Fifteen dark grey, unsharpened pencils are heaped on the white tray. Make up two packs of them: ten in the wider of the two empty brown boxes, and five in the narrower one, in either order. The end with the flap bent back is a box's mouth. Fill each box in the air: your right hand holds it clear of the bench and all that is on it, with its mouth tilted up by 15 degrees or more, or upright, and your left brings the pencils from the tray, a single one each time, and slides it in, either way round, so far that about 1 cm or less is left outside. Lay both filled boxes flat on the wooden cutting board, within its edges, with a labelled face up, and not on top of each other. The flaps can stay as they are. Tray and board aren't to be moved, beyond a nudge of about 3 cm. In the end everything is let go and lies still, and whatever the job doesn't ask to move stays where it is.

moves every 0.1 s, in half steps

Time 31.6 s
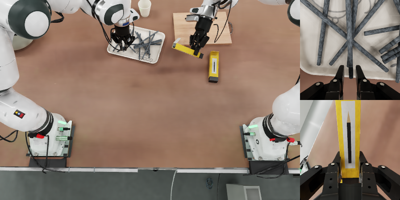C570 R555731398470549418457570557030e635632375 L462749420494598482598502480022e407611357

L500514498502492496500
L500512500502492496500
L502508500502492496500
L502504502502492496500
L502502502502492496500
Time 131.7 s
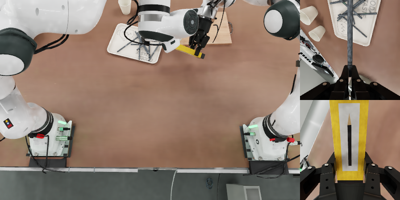C570 R555732397471549418456570557045e616627368 L491689401454573550473542413007e416599328

L534526502
L538526499
L540526499
L548528499
L556532501
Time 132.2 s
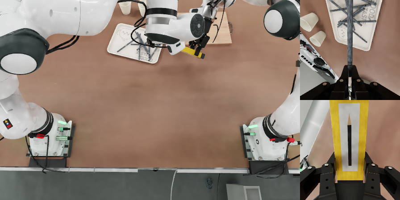C570 R555732397471549418456570557045e616627368 L497694401454573550472541413007e421604331

L570540501504494498493
L582548503504494498493
L590554503504494498493
L594558503504494498493
L574546503504494498493
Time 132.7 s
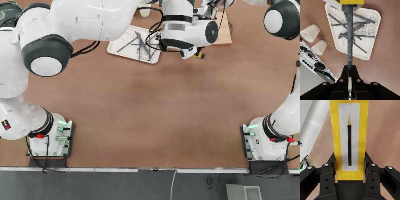C570 R555732397471549418456570557045e616627368 L510702401454574549471540413007e432615334

L570544503504494498493
L572540503504494498493
L566536503504494498493
L562534499504496498493
L548526499504498500515
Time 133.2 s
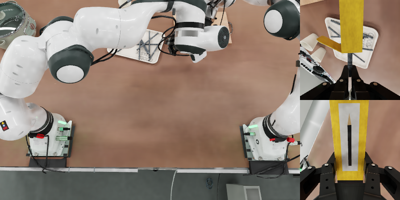C570 R555732397471549418456570557045e616627368 L521710401453574548474540412007e441627336

L536518498504500500515
L524508500504500500515
L514500500
L502488500
L492480498
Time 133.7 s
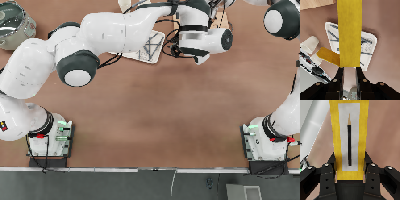C570 R555732397471549418456570557045e616627368 L523712401453574548474541412022e444632335

L472466496
L454452495504500498500
L432446495502496494500
L416446495502492490500
L410466499500484480500
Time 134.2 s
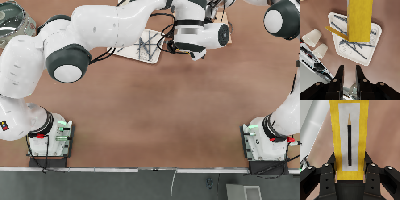C570 R555732397471549418456570557045e616627368 L517704403452573549476543413022e439624336

L408488497496478472500
L416520499492468464500
L424542501489462460500
L432558505489458458500
L438564507489456456500
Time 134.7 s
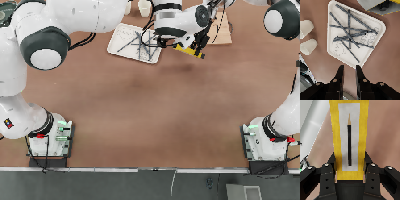C570 R555732397471549418456570557045e616627368 L505708408459583539500543410022e427612339

L442564507487454456500
L444560507485454458500
L444556509483452458500
L444554511483450460500
L444554513481450460500
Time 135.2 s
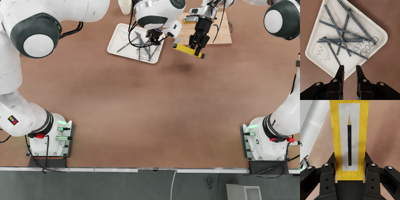C570 R555732397471549418456570557045e616627368 L497720414471593522531531410022e419610345

L444556515481450462500
L446556517480448464500
L446556519480448466500
L452558517480450470500
L460562517482454472500
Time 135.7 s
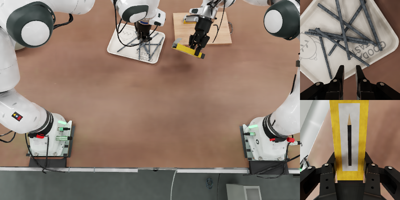C570 R555732397471549418456570557045e616627368 L486732421485599504558512419022e413610352

L472568510486462476500
L482570506488468480500
L494552498492476484500
L500546494494480488500
L504538492496484490500
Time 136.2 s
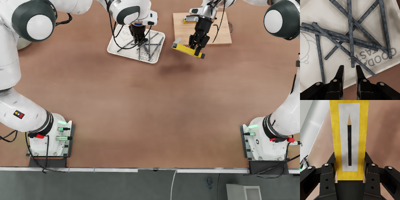C570 R555732397471549418456570557045e616627368 L482743423492600497567503426022e411613357

L502534492498486492500
L502532494498486492500
L500528496498486492500
L498526496500486494500
L498522498500486494500
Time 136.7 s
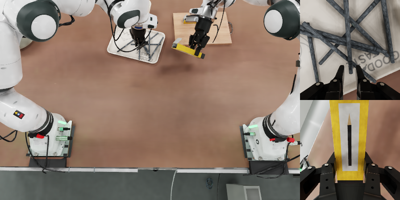C570 R555732397471549418456570557045e616627368 L483748422493600496567502426022e412616359

L498520498500486494500
L498520498500486494500
L498516498500486494500
L498512500500486494500
L498510500502486494500
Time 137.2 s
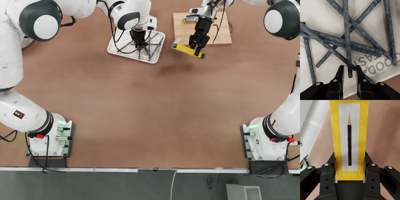C570 R555732397471549418456570557045e616627368 L483751422493600495567501426022e412617360

L498506500502486494500
L498504500502486494500
L496504498500486496500
L496502498500488496500
L496502496500490496500
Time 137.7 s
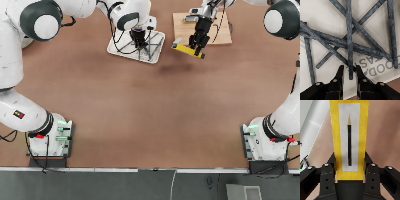C570 R555732397471549418456570557045e616627368 L483752422495600495570500428022e412617360

L498500496500492496500
L498498496
L496498494
L496498494
L496498494
